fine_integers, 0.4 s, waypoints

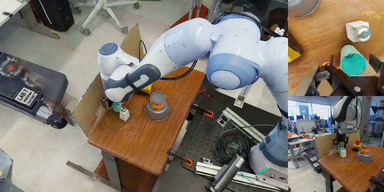R 667 67 46, 0 0 -100, 18 98 0, 76. Camera 233 574 1013, 29 -51 -81, -87 -50 0
66654,6672,4638,2828,31274,-35,7621

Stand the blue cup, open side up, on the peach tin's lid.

66622,6659,4811,2703,31356,2,7227
